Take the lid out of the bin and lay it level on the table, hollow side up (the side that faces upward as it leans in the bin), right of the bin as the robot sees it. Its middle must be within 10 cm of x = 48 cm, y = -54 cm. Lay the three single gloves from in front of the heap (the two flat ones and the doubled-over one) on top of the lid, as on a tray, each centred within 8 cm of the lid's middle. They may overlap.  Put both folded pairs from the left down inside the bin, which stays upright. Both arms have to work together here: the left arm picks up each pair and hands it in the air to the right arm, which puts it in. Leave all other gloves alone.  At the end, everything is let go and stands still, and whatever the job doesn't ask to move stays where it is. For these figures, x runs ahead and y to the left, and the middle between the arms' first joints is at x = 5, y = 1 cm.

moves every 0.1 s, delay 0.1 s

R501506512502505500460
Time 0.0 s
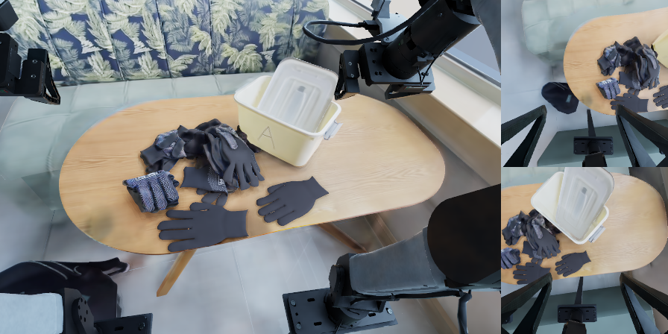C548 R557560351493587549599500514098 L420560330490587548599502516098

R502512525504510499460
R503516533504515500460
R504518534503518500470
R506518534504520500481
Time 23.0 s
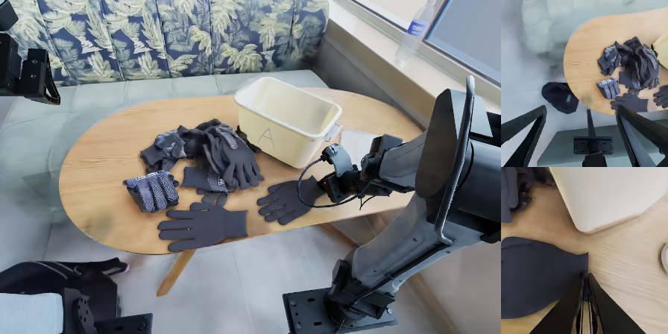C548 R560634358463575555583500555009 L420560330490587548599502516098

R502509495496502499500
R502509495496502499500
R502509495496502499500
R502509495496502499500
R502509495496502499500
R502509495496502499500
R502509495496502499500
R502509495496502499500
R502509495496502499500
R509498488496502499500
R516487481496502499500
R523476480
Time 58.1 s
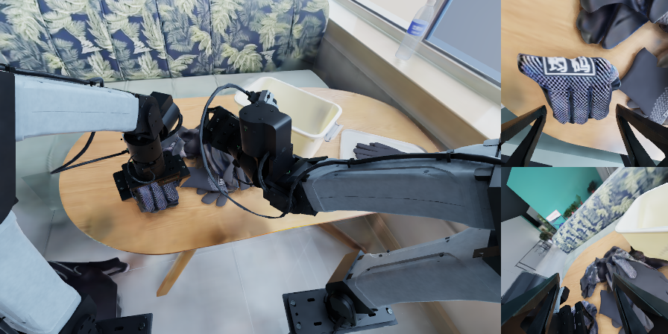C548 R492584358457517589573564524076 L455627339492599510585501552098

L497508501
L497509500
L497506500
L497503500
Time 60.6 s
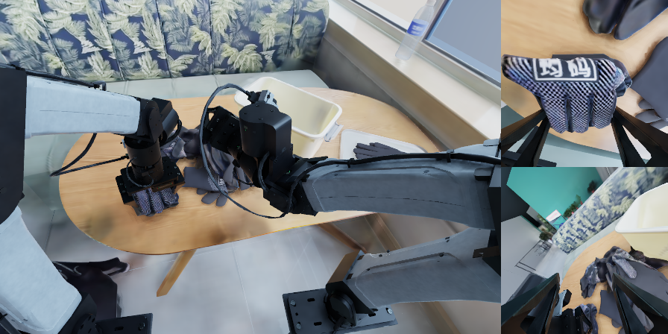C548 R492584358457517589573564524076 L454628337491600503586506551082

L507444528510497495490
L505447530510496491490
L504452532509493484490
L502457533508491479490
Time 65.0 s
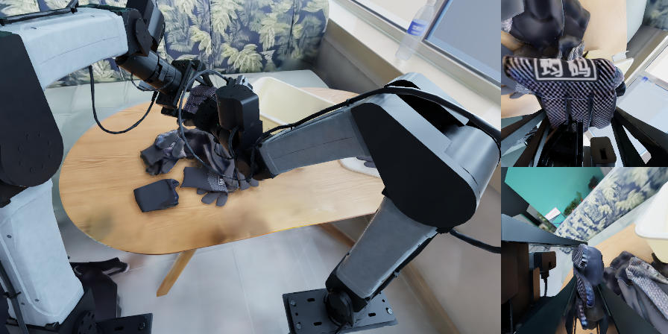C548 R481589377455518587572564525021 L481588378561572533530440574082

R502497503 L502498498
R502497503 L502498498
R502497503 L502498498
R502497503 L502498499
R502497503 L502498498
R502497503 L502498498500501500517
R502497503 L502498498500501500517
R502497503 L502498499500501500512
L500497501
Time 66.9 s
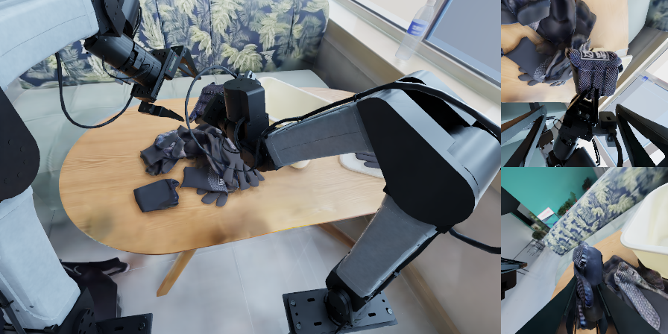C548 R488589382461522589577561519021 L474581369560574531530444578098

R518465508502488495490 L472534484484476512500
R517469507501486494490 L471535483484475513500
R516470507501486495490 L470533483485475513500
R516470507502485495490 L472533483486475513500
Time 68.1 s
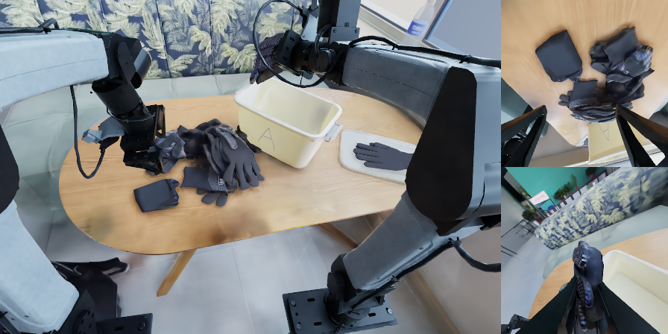C548 R522566401455536581585545527021 L457607352518597514485489598098

R504512503497477482490 L474539481487480513500
R503511503499476481490 L473546479488483511500
R503514502500476480490 L472548478489485510500
R503518502500476480490 L471547480490486510500
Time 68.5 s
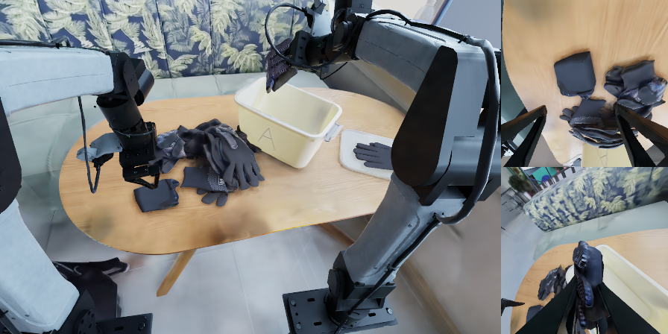C548 R529570403452552570587532537021 L452616345509599505470497595098

R503522502500476480490 L475535485492489508500
R503524502500476481490 L480523490494492507500
R502526503499477481490 L485514495496494506500
R501526503499477481490 L486512496496495505500
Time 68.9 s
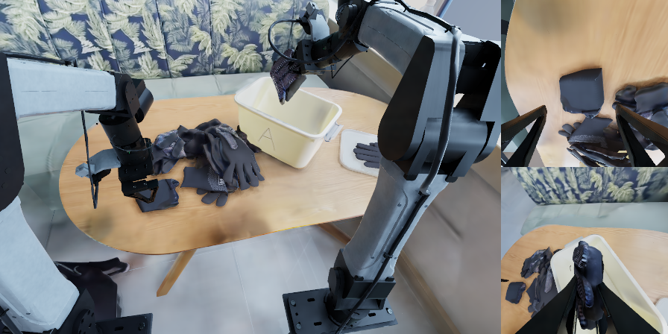C548 R533577404453567558584516551021 L449623342505600501465501593098

R500527504499478480490 L487512496496495505500
R501529505499479480490 L487512497497495505500
R499535507499483483490 L489510497497496504500
R496541509499485486490 L492506497498498503500
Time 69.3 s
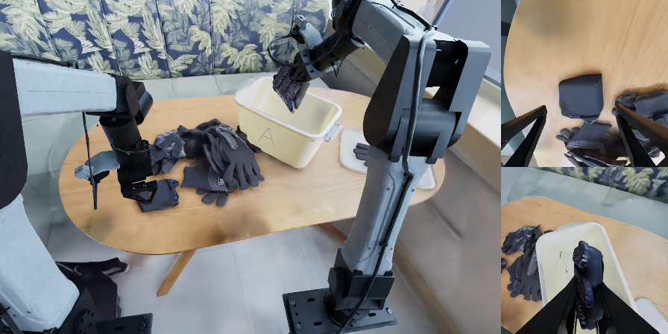C548 R536584406458578547575501566021 L447625342502600499462502592098

R491546508497487489490 L496503499
R485547508497488490490 L499502499
R480546508497489491490
R478545507497489492490
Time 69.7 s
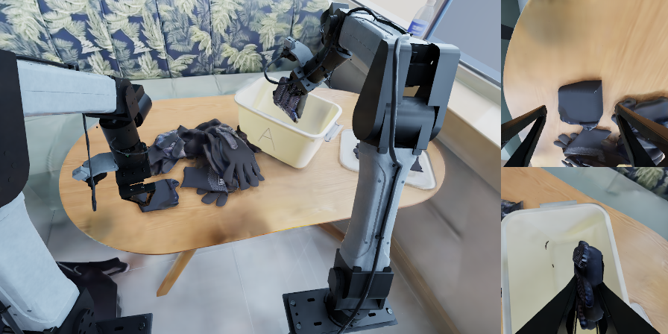C548 R537597410465584542568492573021 L446626341500600498461502592098

R479545506496490493490
R481541504496491494490
R482534503497492495490
R484521501498494498490
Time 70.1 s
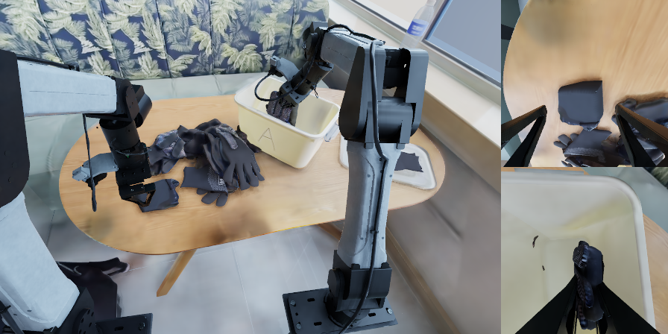C548 R534609413470588537562488578021 L446626341500600498461502592098

R484517501498494499490
R485517501498495499490
R484519500497495499490
R484520498497495499490
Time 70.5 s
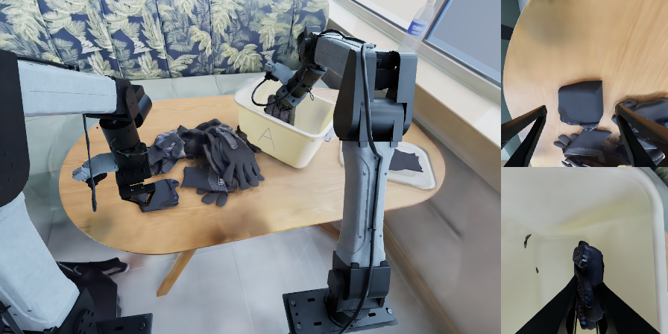C548 R533613414473589537559485579021 L446626341500600498461502592098

R484518498497495500490
R485517498497495500490
R484517498497495500490
R484518498497495500490
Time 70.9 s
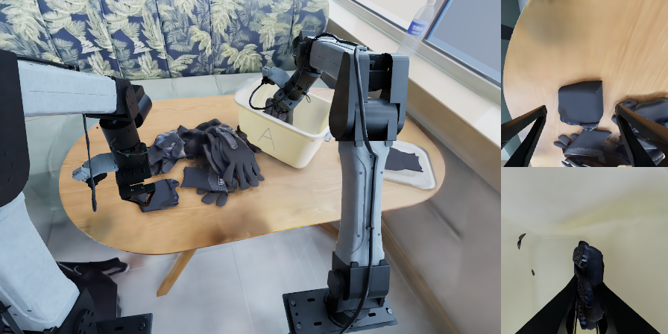C548 R532616415475590536558484580021 L446626341500600498461502592098

R485515497497495501490
R486512496498496502490
R487509496498496502490
R487509494497496502490
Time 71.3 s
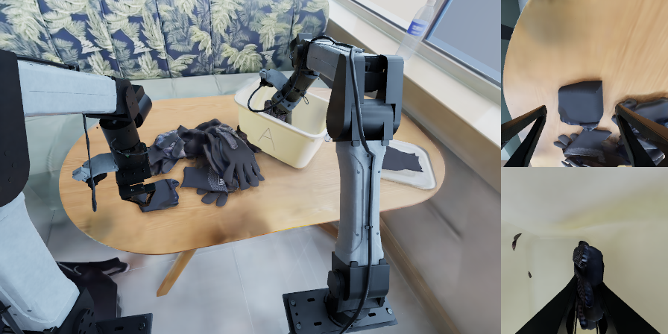C548 R531618416476590536556483581021 L446626341500600498461502592098

R487510493497496502490
R487510493497496502490
R488509493496497502490
R491509494496498502490
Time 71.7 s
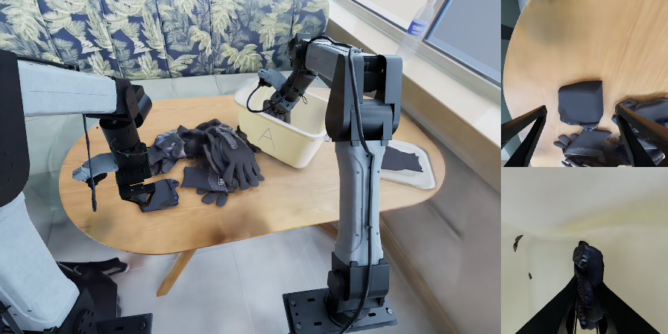C548 R530618416475590535555483582021 L446626341500600498461502592098

R495507496497499502490
R498502499
R499498499
hold
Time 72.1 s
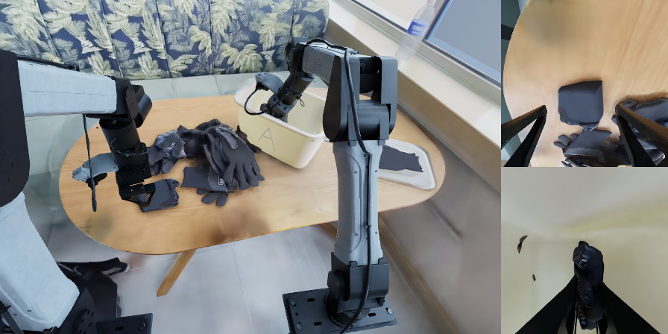C548 R528620415474591532554486583021 L446626341500600498461502592098

hold
hold
hold
R501499500500500500529 L499506497
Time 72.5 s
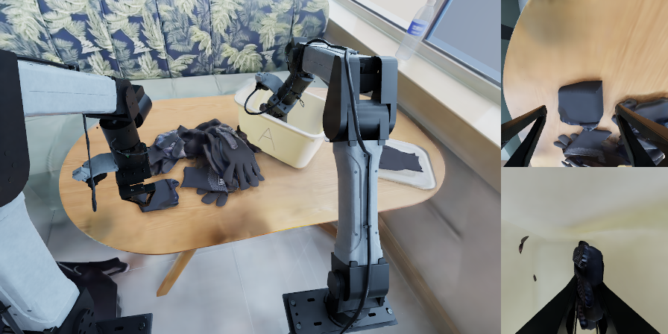C548 R528620415473591532554487583021 L446626341500600498461502592098

R501499500500500500529 L498512494500502500500
R501499500500500500522 L498509493
L499503496
R505486495 L499498500
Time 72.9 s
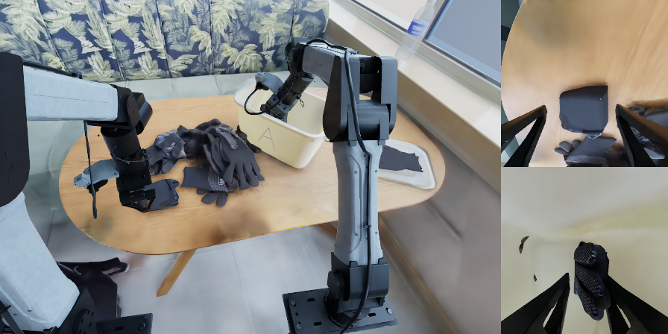C548 R528620415473591532554487583048 L446630339500600497461503592098

R509473490 L499498501
R510459488 L499501501
R510444489506500500500 L499505501
R507436489509503504516 L499507500
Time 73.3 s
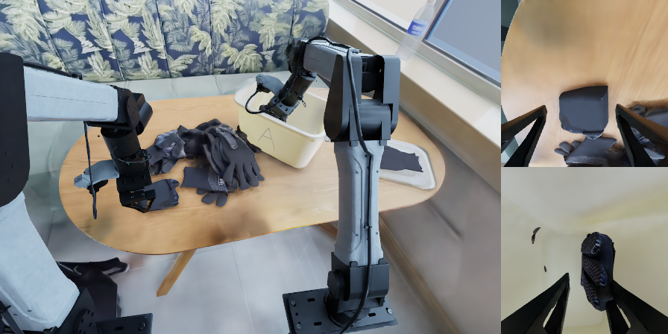C548 R529618409474593526553492584048 L446630339500600498461502592098

R503436487509505507516 L499509499
R496445480507508512508 L499510499
R492455476504511515500 L499511499
R489460474503512517500 L499511499
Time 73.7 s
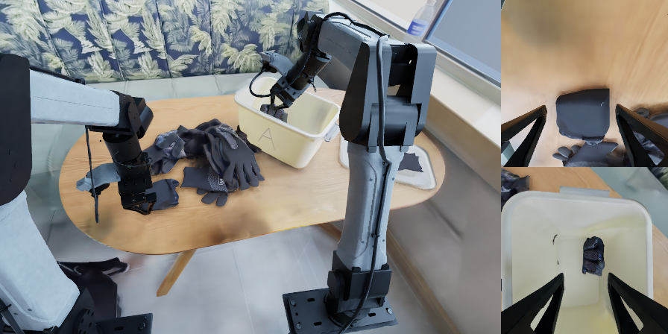C548 R529601405469588535557489581063 L446633340500600498462502592098

R486460474503513518500 L499511499
R484461472503513518500 L499507498
R482462471503514519500 L499504499
R479467467502513519500
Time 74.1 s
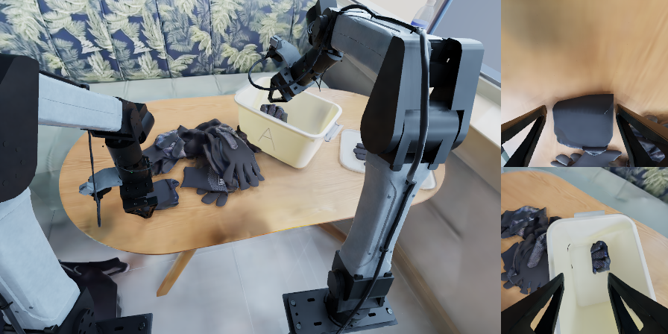C548 R526590397460581543568495573063 L446636339500600498462502592098

R476471464501513519500
R477477464501514520500
R479482466501515522500
R482487467500516523500 L499500500500500500467
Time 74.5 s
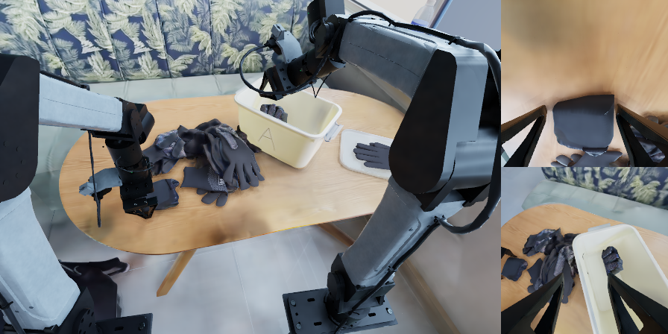C548 R519582387451569553576504565063 L446636339500600498462502592098

R483491467499517524500 L499500500500500500467
R482495466499517524500 L499500500500500500484
R483498466499518524500 L499500500500500500485
R485501467498519524500 L500500500500500500485
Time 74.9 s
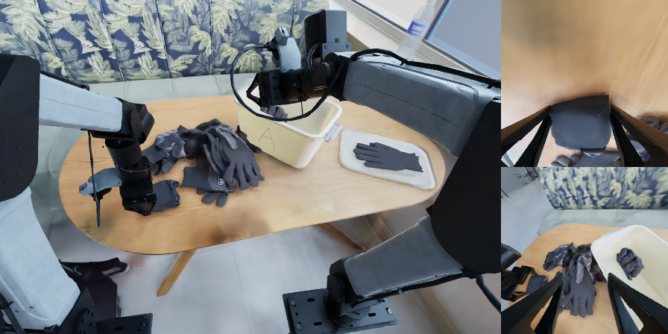C548 R511578377443553563581520556063 L445636339500600498462502592081

R488504468498521523500
R490505469498522523500
R491506470498523523500
R495506474498523522500
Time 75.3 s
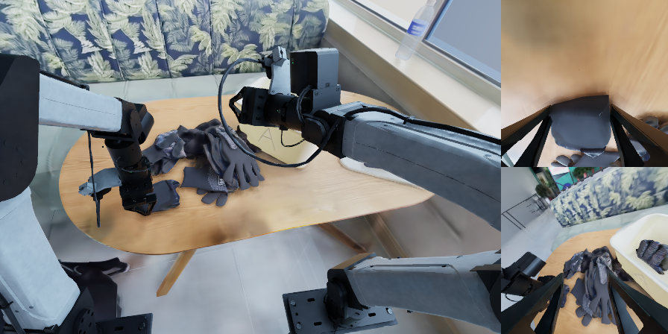C548 R502578364441537572580538547063 L445636339500600498462502593081

R499506480498522520500
R504505487499521517500
R508503495499517511500
R509502496499515509500
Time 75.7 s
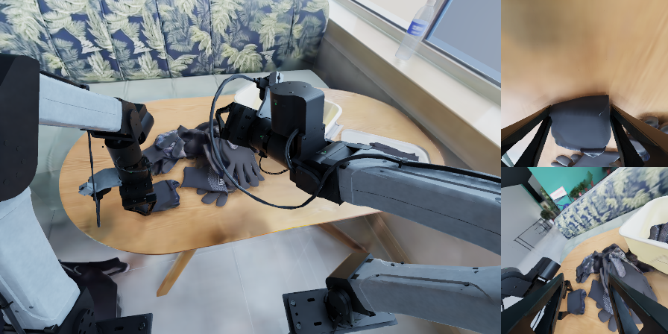C548 R497580355444526579577552537063 L445636339500600498462502593081

R507499495501513508500
R505499493501512508500
R506500495501511507500
R507500496501511507500
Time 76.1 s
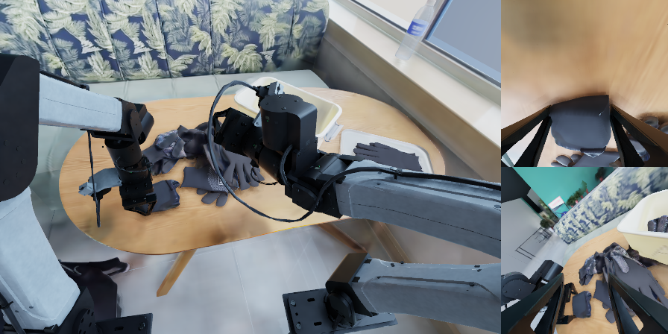C548 R495581352449522583575558531063 L445636339500600498462502593081

R507500496501510507500
R506500496501510506500
R506501497501509505500
R507501499501508504500
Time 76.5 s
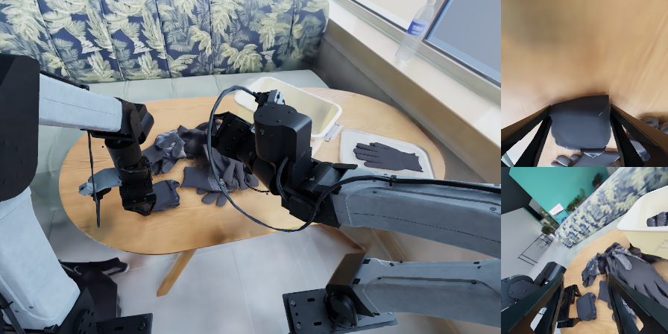C548 R494580350451518585573562529063 L445636339500600498462502593081

R508502501500507502500
R508503502500506501500
R507502502500505501500
R506502501500504501500
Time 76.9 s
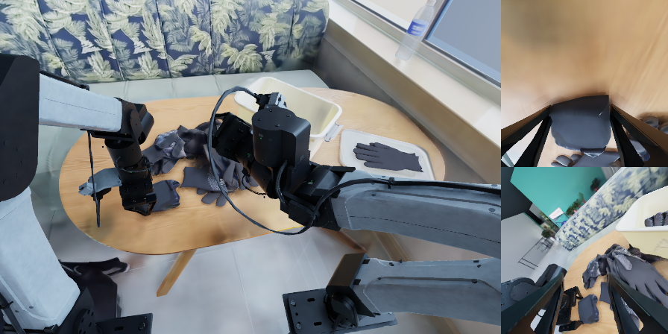C548 R495580350454517587573563527063 L445636339500600498462502593081

R506503501500504501500
R505502501500503500500
R503500501
hold
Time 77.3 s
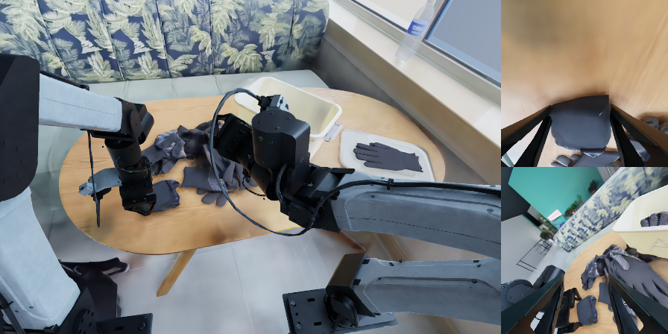C548 R496581350456517588573563525063 L445636339500600498462502593081

hold
hold
hold
L501485500
L503471501
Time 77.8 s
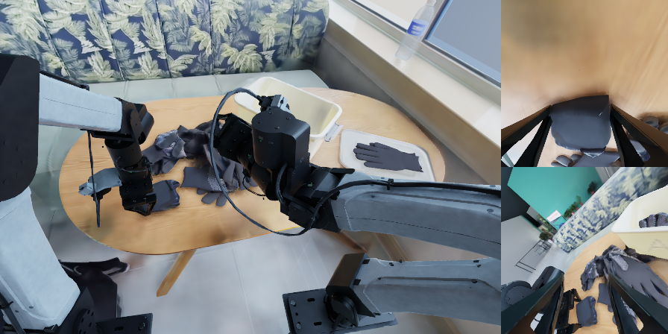C548 R496581350457516589574563524063 L445636339500600497462503592081

L504458506
L505447519507499499490
L507446526511502498490
L508450527512505497490
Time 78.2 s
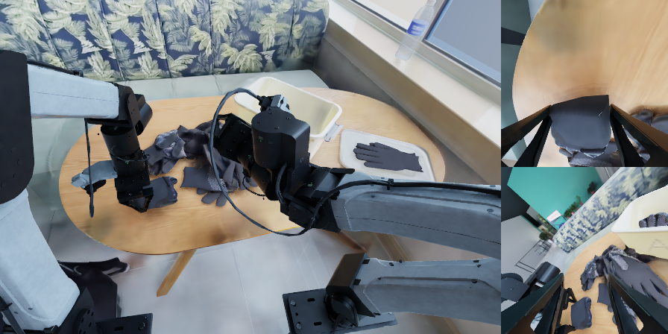C548 R496581350457517589574563524063 L445628338500600492461508592081

L508457526514511494490
L508461525516517492490
L508461525518521490490
L507460527519523490490
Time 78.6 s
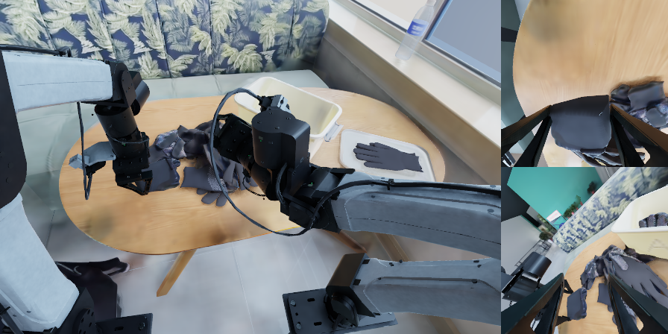C548 R496581350457517589574563524063 L448619343505600500470502595081

L505459531520524489490
L506459532520524489490
L507458532520525489490
L508459531520525489490
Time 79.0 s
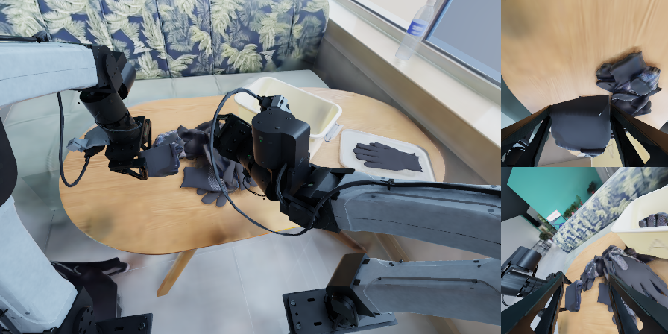C548 R496581350457517589574563524063 L449612350517598511490491599081

L509461530520525489490
L510465528519525489490
L512470527518525489490
L513472525517524489490
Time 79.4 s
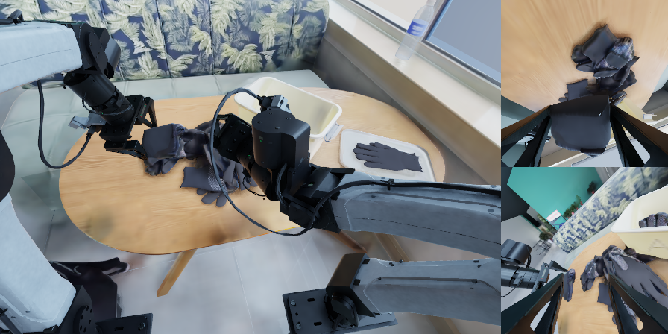C548 R496581350457517589574563524063 L451603358532592522509474596081

L516473524517524490490
L517472523518524489490
L523471524517523490490
L529470525516521490490
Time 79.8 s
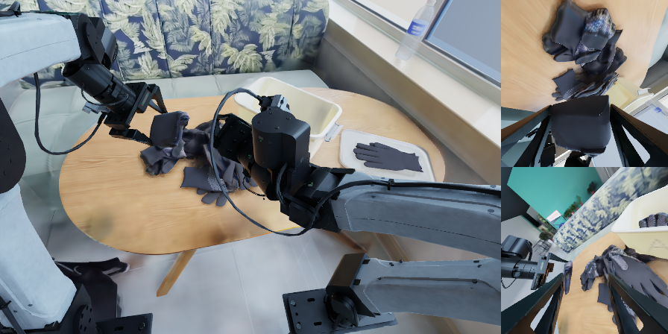C548 R496581350457517589574563524063 L456598365546585525526460588081

L536472523516520490490
L542475519515519491490
L548477517515519491490
L548479516515519491490
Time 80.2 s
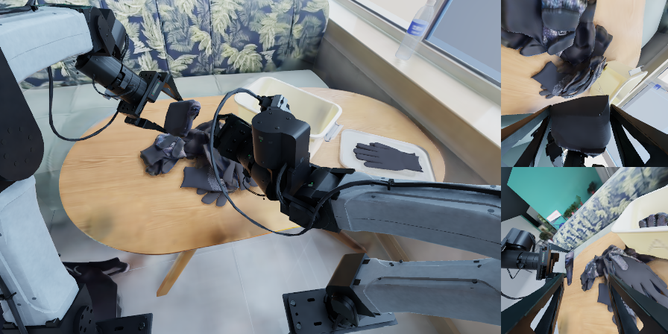C548 R496581350457517589574563524063 L465594371558577526537447577081

R495501510 L547480515514518491490
R490503520 L547480514514518490490
R486505528 L533482510511513493490
R486507531 L520484506508508495490
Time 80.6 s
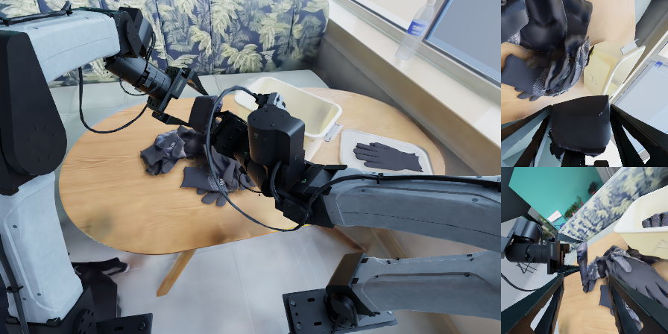C548 R494581353457516589573564524063 L478592376568570523544437564081

R487505530 L509484505506505497490
R488504526 L506485505506503497490
R491504522 L506486504505503498490
R495502515 L505487503505503498490
